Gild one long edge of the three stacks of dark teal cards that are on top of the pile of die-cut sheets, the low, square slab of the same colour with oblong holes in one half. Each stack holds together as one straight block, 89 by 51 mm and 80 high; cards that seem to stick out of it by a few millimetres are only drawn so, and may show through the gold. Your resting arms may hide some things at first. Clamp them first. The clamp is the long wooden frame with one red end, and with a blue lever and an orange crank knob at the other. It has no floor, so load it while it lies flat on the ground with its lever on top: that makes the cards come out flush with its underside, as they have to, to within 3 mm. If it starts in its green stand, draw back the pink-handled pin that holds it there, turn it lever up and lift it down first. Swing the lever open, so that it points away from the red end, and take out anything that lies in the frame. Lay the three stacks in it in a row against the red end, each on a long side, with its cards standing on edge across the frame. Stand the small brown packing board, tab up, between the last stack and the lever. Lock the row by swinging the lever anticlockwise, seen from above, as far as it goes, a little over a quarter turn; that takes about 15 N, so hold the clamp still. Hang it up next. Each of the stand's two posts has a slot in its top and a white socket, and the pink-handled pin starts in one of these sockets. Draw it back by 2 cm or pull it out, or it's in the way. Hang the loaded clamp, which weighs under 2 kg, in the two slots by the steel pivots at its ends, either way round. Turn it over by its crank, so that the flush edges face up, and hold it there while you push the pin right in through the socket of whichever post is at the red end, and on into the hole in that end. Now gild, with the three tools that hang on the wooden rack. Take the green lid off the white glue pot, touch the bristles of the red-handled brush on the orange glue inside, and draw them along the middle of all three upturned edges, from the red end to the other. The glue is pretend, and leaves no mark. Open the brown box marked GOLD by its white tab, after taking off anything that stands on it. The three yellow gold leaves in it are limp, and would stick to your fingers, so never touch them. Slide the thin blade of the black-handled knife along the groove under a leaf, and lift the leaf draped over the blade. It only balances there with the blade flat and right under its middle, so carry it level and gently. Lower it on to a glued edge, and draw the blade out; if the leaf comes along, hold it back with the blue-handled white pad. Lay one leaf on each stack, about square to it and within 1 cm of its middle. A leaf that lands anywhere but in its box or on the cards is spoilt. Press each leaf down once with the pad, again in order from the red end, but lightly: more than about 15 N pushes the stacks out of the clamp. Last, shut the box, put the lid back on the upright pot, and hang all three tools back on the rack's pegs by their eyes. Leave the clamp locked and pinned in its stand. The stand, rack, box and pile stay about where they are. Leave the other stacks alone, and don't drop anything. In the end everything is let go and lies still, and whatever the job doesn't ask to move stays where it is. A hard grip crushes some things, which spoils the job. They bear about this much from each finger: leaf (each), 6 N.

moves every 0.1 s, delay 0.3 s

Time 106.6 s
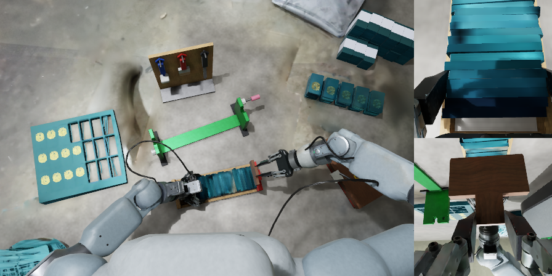C576 R544782289422560484522503402030e633667251 L502824278564576514522499403088e403723209

L500500500500500500514
L500500500500500500514
L500500500500500500512
hold
hold
hold
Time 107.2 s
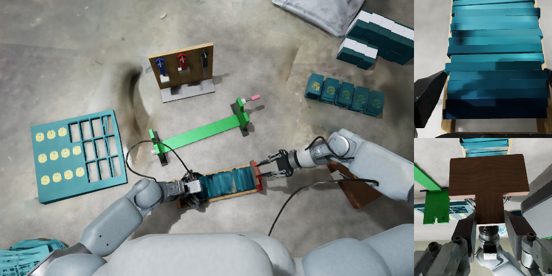C576 R544782289422560484522503402030e633667251 L502824279564576514523499403098e402723209

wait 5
L497486499
L494471498
L494462500
L498473501
L493476497501502498460
L485473492500503498460
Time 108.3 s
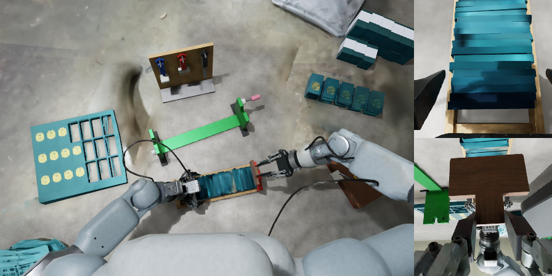C576 R544782289422560484522503402030e633667251 L500818278563576513523498403100e399720208

L482472494501503499460
L481475492501504497460
L477480488501506496460
L470484487501505497460
L472484486501503496468
